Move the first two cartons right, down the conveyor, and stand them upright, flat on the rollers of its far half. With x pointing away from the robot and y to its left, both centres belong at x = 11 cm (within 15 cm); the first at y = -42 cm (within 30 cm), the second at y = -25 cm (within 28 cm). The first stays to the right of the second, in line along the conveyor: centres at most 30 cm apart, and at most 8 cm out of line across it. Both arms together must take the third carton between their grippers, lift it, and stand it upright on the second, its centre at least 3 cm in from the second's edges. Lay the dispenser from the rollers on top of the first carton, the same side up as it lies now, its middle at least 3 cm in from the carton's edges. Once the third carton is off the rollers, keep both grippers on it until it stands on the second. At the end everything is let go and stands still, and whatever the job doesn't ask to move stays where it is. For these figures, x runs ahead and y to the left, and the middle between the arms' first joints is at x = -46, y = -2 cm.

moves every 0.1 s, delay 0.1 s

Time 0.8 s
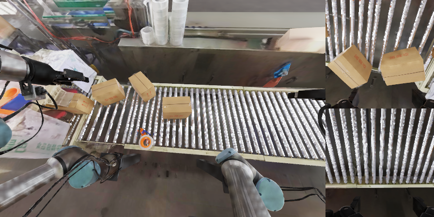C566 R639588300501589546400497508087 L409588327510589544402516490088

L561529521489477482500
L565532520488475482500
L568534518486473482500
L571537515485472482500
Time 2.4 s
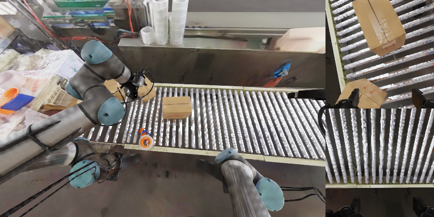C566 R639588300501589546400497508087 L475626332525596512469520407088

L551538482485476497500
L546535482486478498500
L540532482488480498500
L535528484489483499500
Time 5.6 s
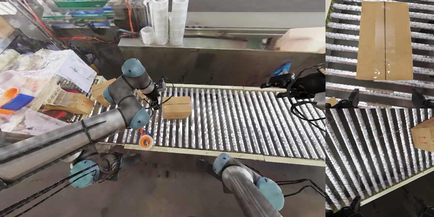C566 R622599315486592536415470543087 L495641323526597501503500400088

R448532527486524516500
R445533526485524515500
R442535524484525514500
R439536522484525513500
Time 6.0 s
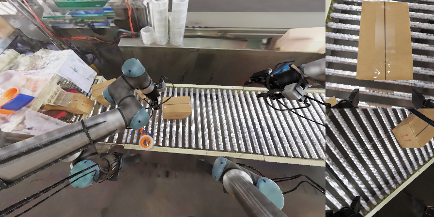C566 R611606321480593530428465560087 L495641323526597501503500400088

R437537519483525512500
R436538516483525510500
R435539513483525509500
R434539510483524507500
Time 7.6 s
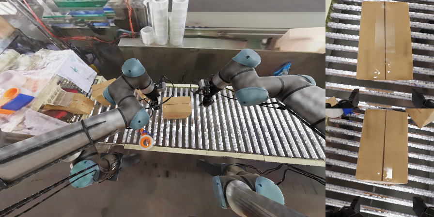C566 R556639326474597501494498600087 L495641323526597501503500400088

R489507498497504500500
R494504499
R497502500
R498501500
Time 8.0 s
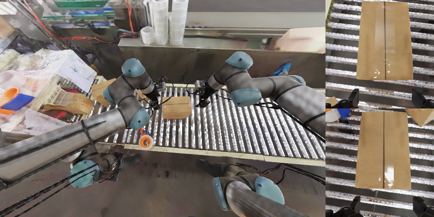C566 R554641325474597499497500600087 L495641323526597501503500400088

hold
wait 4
R501506500 L500505500
R501512499 L500511500
R501518499 L501517500
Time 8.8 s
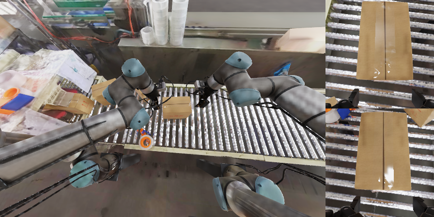C566 R554641325474596499497500600087 L495642323526597501503500400088

R501522497 L501522500
R501524497500501500500 L501524500500501500500
R501525497 L501525500
R502526496 L501526500
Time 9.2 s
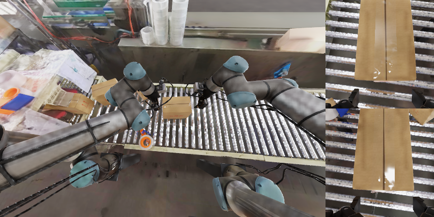C566 R554646325474596499497500600087 L495647323526597501503500400088

R502526496 L501526499
R502522497 L501522499500501500500
R500521497 L502521499
R498520498 L504520499
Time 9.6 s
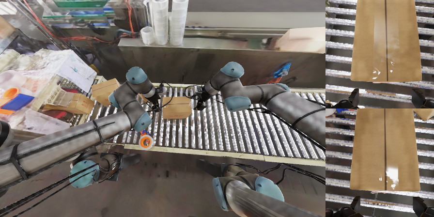C566 R554651324474596500498500600087 L495652323526597501502500400088

R496520498 L505519499
R496518498 L505517499
R494514498 L506513500
R493510498 L507509500
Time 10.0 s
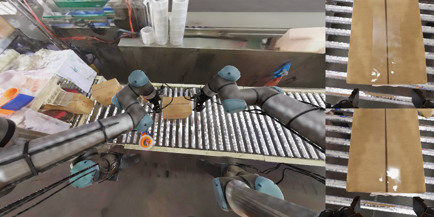C566 R553656324474596500498500600087 L496656323526597501502500400088

R492506498 L509506500
R491503498 L510503500
R491501498 L511499500500501499500
R491499498 L510496500
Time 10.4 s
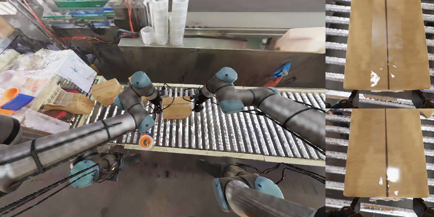C566 R551657324474597500498500600087 L498658323526597501502500400088

R492498498500500501500 L510495500500501498500
R493493499 L509489500
R493487499 L509483500
R493481499 L509478500
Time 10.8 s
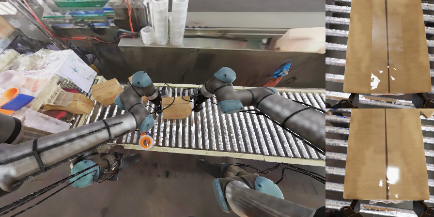C566 R551657324474597500499500600088 L499657323525597500501500400088

R493479499 L508476500501501497500
R493483499 L508480500501501497500
R493487499 L508484500
R493491499 L509488500
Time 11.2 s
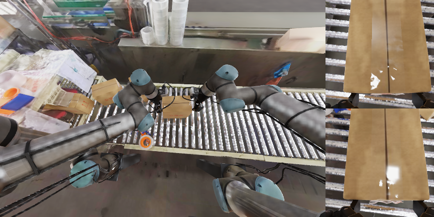C566 R551654324474597500499500600088 L498654323526597500501500400088

R493494499 L509491500
R494495499 L509492500
R494496499 L509493500
R494496499 L509493500
R494496499 L509494500
R494496499 L509494500
R494496499 L509494500
R494496499 L509494500
R494496499 L509494500
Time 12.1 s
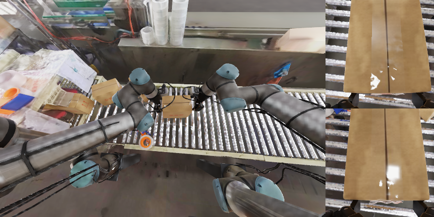C566 R551653324474597500499500600088 L499653323526597500501500400088

R493497498 L509495500
R493497498 L509495500
R494497499 L508495500
R494497499 L508495500
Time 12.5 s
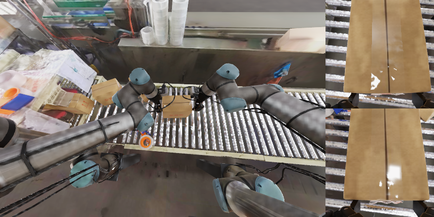C566 R551653324474597500499500600087 L499653323526597500501500400088

R493497499 L508495500
R493497499 L509495500
R493497498 L509495500
R493497498 L509495500
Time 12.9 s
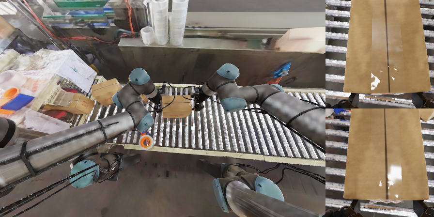C566 R551653324474597500499500600087 L499653323526596500501500400088

R494497499 L508495500
R494497499 L508494500
R493497499 L508494500
R493497498 L509494500
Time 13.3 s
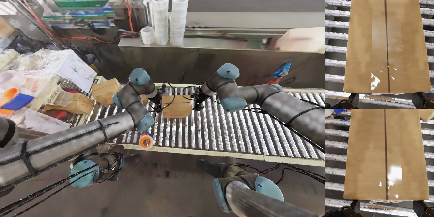C566 R551653324474597500499500600087 L499653323526596500501500400088

R493497498 L509495500
R494497499 L509495500
R494497499 L509495500
R494497499 L509495500
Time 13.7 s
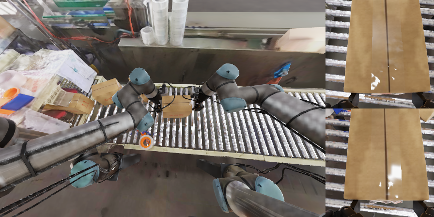C566 R551653324474597500499500600087 L499653323526597500501500400088

R493497499 L509495500
R493497498 L509495500
R493497498 L509495500
R494497499 L508495500
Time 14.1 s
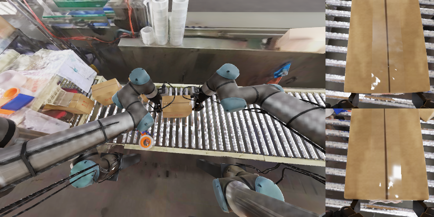C566 R551653324474597500499500600087 L499653323526597500501500400088

R494497499 L508494500
R494497499 L509494500
R493497498 L509494500
R493497498 L509495500
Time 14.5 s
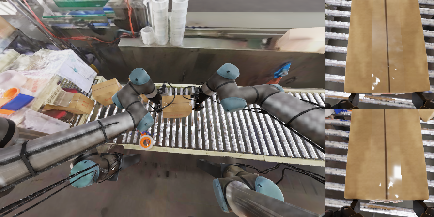C566 R551653324474597500499500600087 L499653323526596500501500400088

R493497498 L508495500
R494497499 L508495500
R494497499 L508495500
R499497500 L514495501
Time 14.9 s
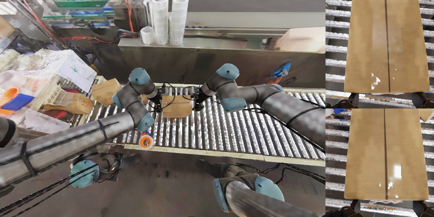C566 R551653324474597500499500600087 L499653323526596500501500400088

R505497501 L520495503
R511497502 L526495505
R515497503 L529495506
R518497504500501502500 L532494507500502498500
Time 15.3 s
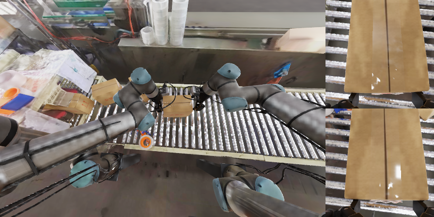C566 R552652325474597500499500600087 L500653324526596500501500400088

R520498504 L535494507
R520499504 L534494507
R519499503 L533494506
R520499503 L534495506
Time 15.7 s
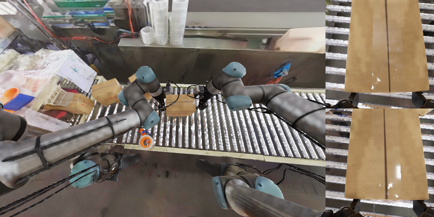C566 R558652326474596500500500600087 L506653326527596500500500400088

R520498503 L534495506501502499500
R520498503500501501500 L534495506
R520498504 L534495506
R520498504 L534495506
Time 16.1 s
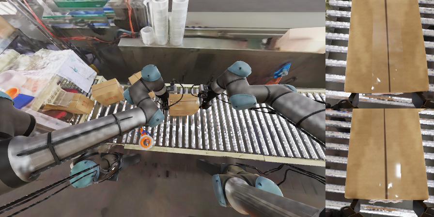C566 R563652327473596500500500600087 L511653327527596500499500400088

R520499504 L534495506
R520499504 L534494506
R520499504 L533494506500502498500
R520499504500501501500 L534494506
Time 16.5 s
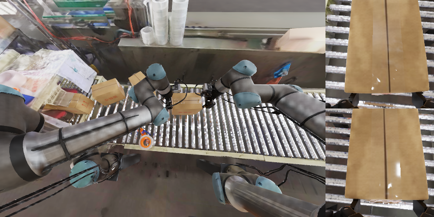C566 R569652329473596500501500600087 L517653329526596500499500400088

R520498504 L534494506
R520498504 L535494506
R521498504 L535494506
R521498504 L535494506500502499500
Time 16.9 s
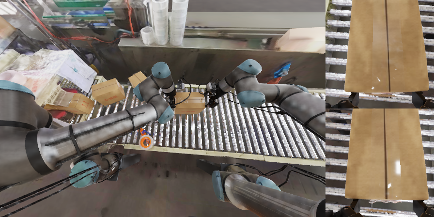C566 R575653330473596500502500600087 L523653331526596500498500400088

R521498504501501501500 L535494506
R521498505 L535495506
R520498505 L534495506
R520498504 L534495505
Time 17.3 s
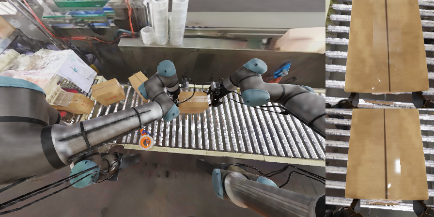C566 R581653331473596501503500600087 L528653332526597499497500400088

R520498504 L534495505500502498500
R520498504 L535494506
R520498505500501501500 L535494506
R520498505 L535494506
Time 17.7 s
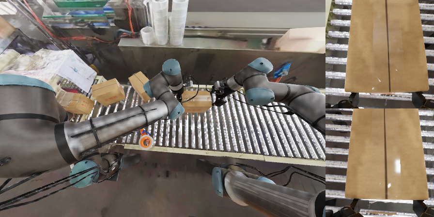C566 R586652332473596501503500600087 L534653334526596499496500400088

R520499505 L535494505
R520499505 L535494505501502498500
R520499504 L535494505
R520499504500501500500 L535494505
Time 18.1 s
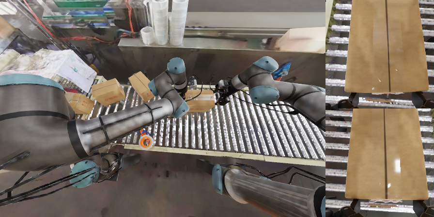C566 R592652333473596501504500600087 L540653336527596499496500400088

R520499504 L535494505
R520500505 L535494505
R521500505 L535494505500502499500
R521500505 L536494505
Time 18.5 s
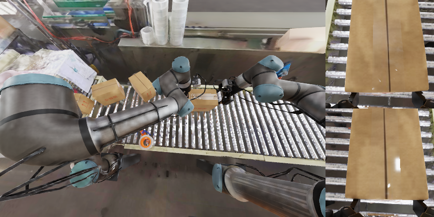C566 R598652335474597502505500600087 L546653337527596499495500400088

R521499505500501501500 L535494505
R521499505 L536494505
R520499505 L535494504
R520500505 L535495504500502498500
